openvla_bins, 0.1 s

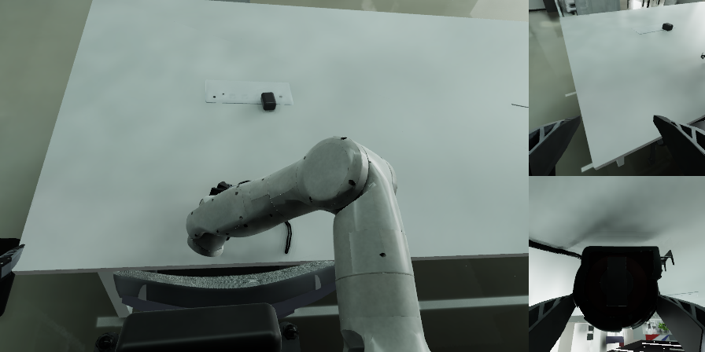R -36 45 973, 26 -18 95, -89 -42 16, 78. L -520 133 742, 19 -29 94, 94 33 -8, 80. Camera 913, 12 -57 -81

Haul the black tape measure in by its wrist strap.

126 128 130 128 128 128 122 128 128 128 128 128 128 255
